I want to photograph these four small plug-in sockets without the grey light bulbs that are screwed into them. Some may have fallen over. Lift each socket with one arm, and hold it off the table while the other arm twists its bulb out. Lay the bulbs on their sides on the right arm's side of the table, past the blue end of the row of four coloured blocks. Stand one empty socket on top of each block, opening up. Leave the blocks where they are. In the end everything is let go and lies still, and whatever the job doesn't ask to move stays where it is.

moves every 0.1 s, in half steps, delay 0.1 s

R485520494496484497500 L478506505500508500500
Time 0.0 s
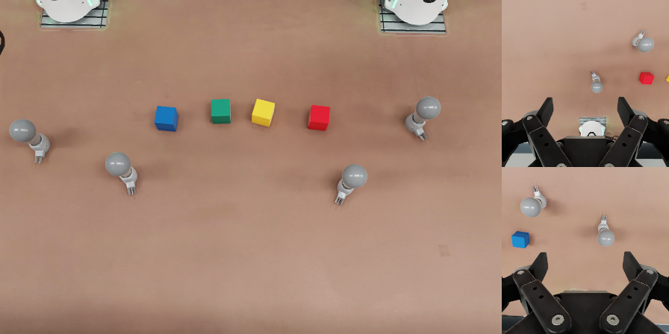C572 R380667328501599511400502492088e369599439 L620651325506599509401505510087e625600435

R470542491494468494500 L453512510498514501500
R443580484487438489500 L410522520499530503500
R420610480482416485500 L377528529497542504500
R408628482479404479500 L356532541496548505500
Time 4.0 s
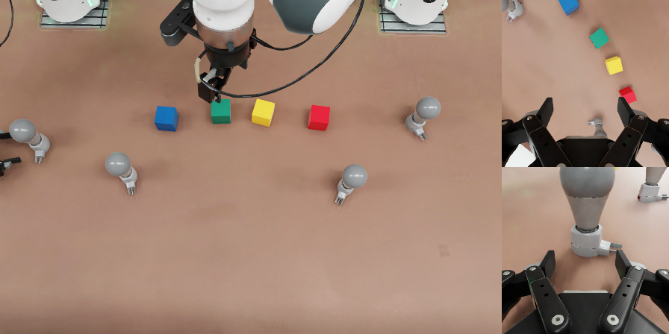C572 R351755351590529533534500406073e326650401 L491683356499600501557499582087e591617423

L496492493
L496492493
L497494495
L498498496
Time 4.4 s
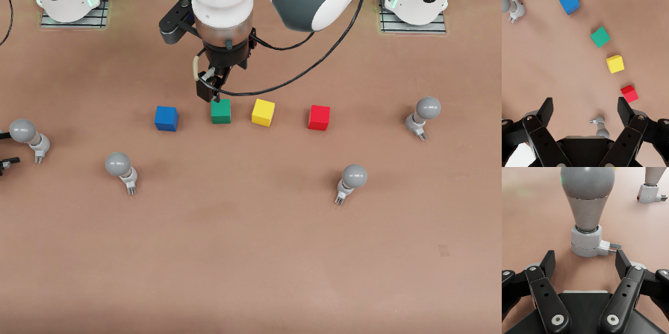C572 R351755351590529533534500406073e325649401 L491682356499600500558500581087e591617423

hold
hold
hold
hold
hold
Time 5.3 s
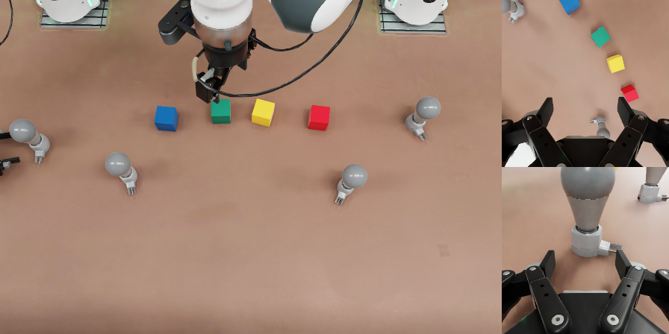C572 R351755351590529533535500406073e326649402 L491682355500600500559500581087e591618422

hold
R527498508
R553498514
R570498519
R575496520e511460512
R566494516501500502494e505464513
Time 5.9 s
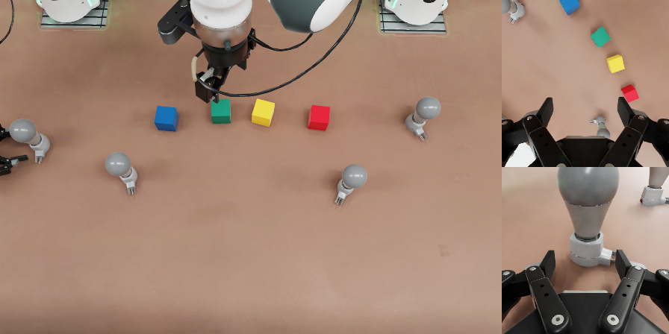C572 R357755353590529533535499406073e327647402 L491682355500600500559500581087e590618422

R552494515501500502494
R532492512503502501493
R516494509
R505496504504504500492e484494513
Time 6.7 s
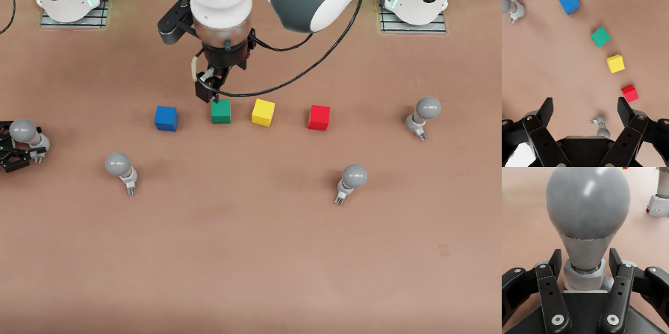C572 R367755356589529534537497407059e327642404 L491682355500600500559500581087e590618422

R500500496505504502500
R500498496505504502500
R500498496505504502500
R500498496505504502500
R500498496505504502500
R500498496505504502460
R500498496505502502460
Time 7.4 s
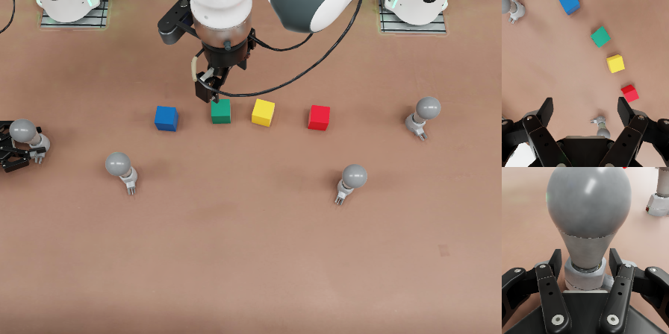C572 R366755356589530534536498407059e326641405 L491682355500600500559500581087e590618422

R500498496504502500460
R500498496503502501460
R498498496502502499460
R498498496502502499460
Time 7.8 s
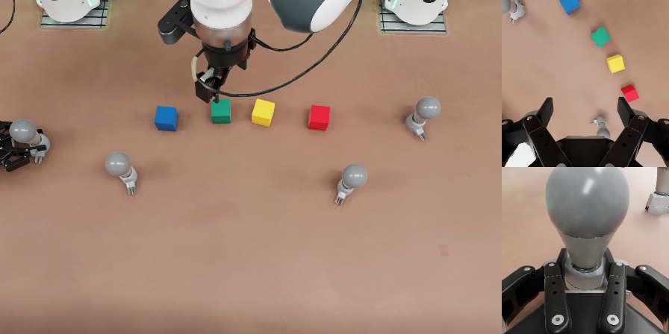C572 R366755356589530534535500406045e326641405 L491682355500600500559500581087e590618422

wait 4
R503474496
R501448497
R504398498
R503356501
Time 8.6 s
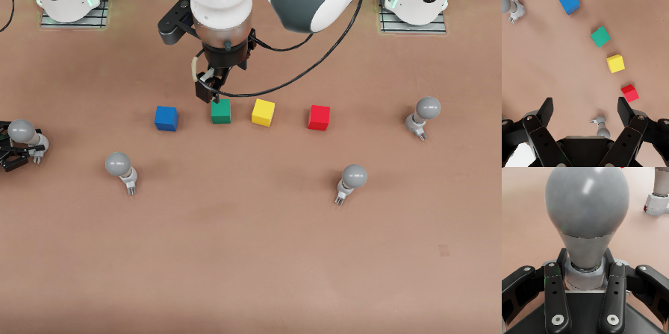C572 R366752356589530533535500406045e327639406 L491682355500600500559500581087e590618422

R528338501e522392565
R553334501499506498490e533386573
R598366503499510498490
R630400508501512497490
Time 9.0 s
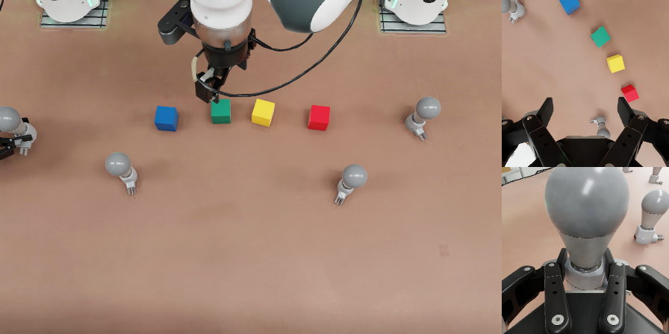C572 R368734354589530534535500406045e329628412 L491682355500600500559500581087e590618422

R654444511501514497490
R667474508500514500490
R669492505500516500490
R667496501500516500490
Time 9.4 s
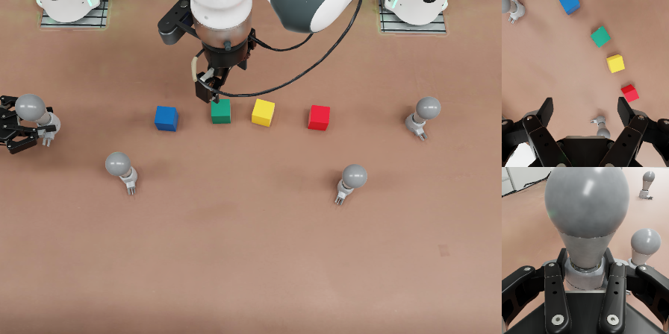C572 R392721355591529529530500405045e338616419 L491682355500600500559500581087e590618422

R664494499500516500490
R661492493498516501490
R660490492498516501490
R659488490498516501490
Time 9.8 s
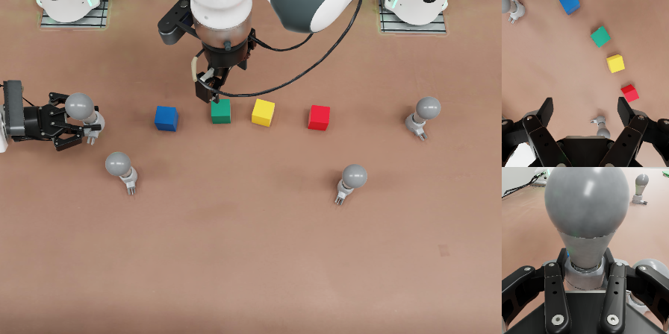C572 R418722356593529523524501403045e347612420 L491682355500600500559500581087e590618422

R659488490497514499490
R661486489497514499490
R661486486497514499490
R661486486497516499490
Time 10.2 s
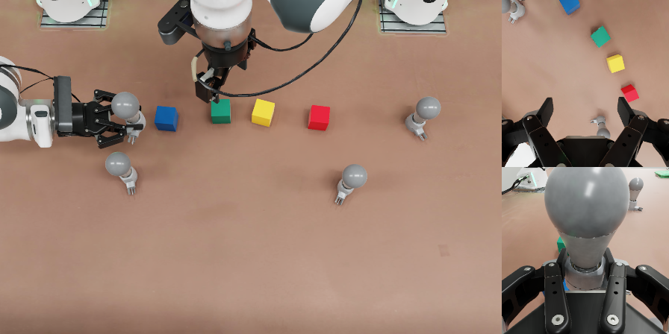C572 R442722357594530517517501402045e355610420 L491682355500600500559500581087e590618422

R663488485497516499490
R665488484498514496490
R666490482497514495490
R671490474496514493490
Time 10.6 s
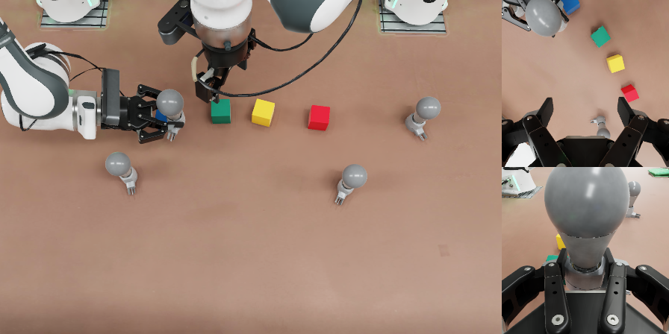C572 R466721358594532511511502401045e364610419 L491682355500600500559500581087e590618422

R658492468496514493490
R643496465495512491490
R609498462497510490490
R583498461496508489490
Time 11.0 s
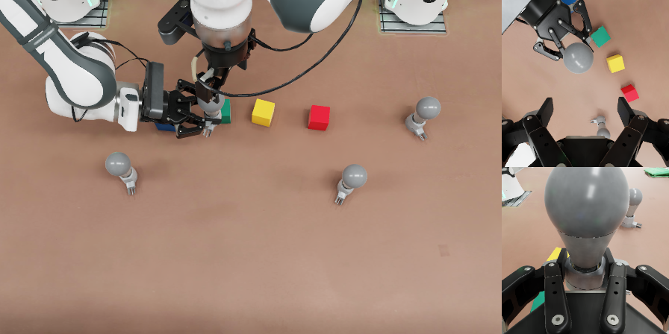C572 R485720360594533507506502400045e371612417 L491682355500600500559500581087e590618422

R553498459496508489490
R534498463495508491490e516524475
R525498466495506491490e513518482
R522496470493504492490
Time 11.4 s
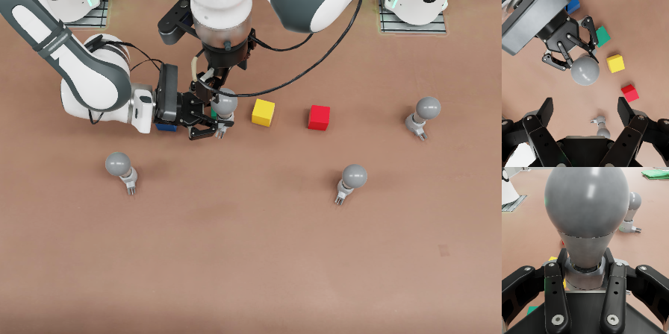C572 R492720358595532505504503400045e373615414 L491682355500600500559500581087e590618422

R523494471493504492490
R524494473493504492490
R524494473493504492490
R524494473493504492490
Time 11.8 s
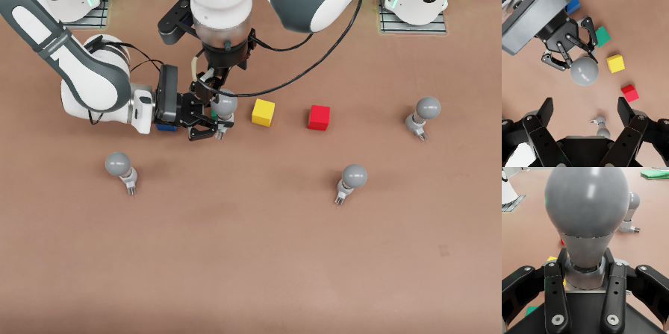C572 R493720358595532504504503400045e373615414 L491682355500600500559500581087e590618422

R522494474494502494490
R522494474494502494490
R522494474494502494490
R522496474494502494490
R522496474494502494490
R522496474494502494490
R522496474494502494490
R520496475494502494490
R521496479496502493490
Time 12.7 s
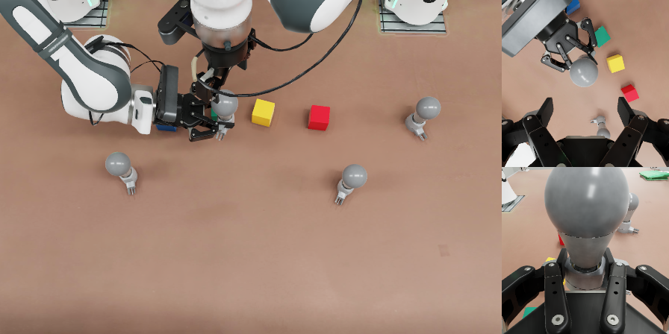C572 R493720357595532504503502400045e374615414 L491682355500600500559500581087e590618422

R516498487499502494490
R510500490499502494490
R509500491
R506498490
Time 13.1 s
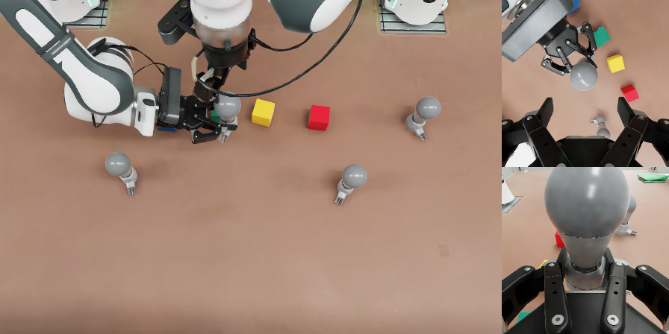C572 R495720356595531503503501400045e375616413 L491682355500600500559500581087e590618422

R507496492
R507496492
R507496492
R507496492
R507496492
R507496492
R506496494
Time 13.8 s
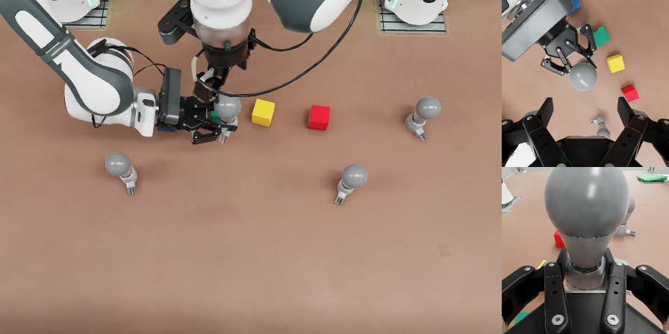C572 R495720355595531503503501400045e374616413 L491682355500600500559500581087e590618422

R505498497
hold
hold
hold
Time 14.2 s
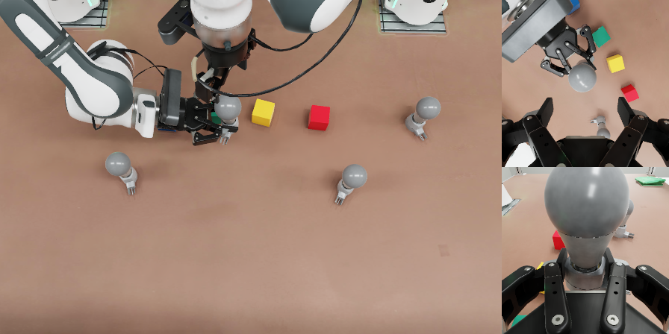C572 R495720355596529502502500400045e375617412 L491682355500600500559500581087e590618422

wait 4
L499530498
L496562497
L494598497
L492624498
L493620499502498499493
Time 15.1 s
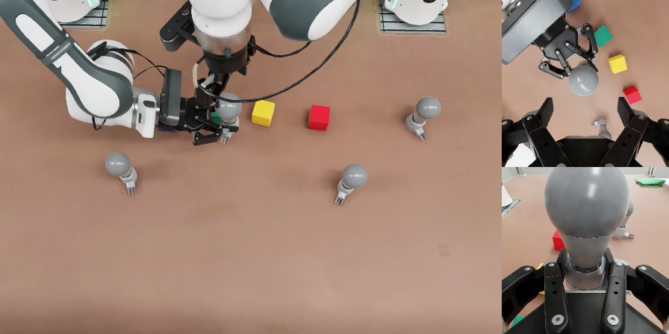C572 R495720355596529502502500400045e375617412 L491689355500600500559500581087e590618422

L496604500502498499493
L496580497500500500492
L497564495
L498546496
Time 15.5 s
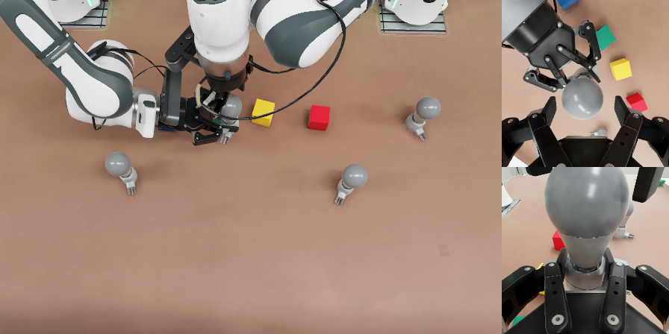C572 R495720355596529502502500400045e375617412 L490703355500600501559499581080e590620420

L498538496
L498528496498500501460
L498522496498500501460
L497518495498500501460
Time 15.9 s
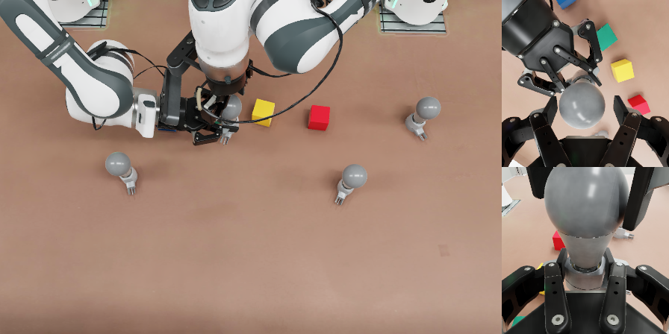C572 R496720355596529502502500400045e375617412 L490706355500600501559499581070e590620420

L501520497500500500460
R498498496 L502520499500500500460
R498498496 L502520499500500500460
L502520499500500500460
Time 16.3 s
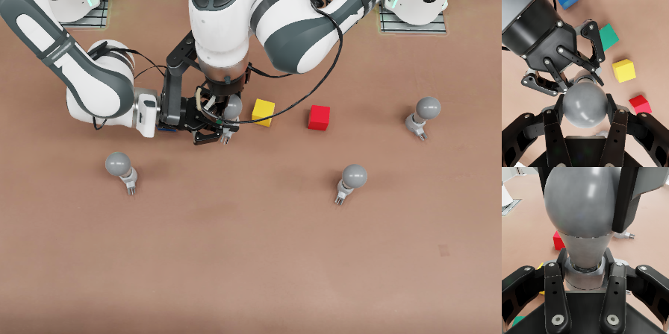C572 R496720355596529502503500400045e375617412 L490706355500600501559500581058e590620420

L502520499
L502520499
L502518499
L503518501
R500496500 L504514500502474499490
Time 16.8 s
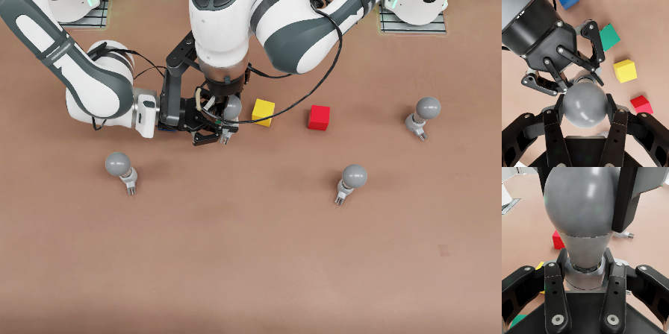C572 R495720355596529502502500400045e375617412 L490706355499600500559500581058e590620420

R502496499 L504510500502450499490
R502496499 L504506500502418499490
R502494499 L504500500502396499490
R502494499 L503494501502384499490
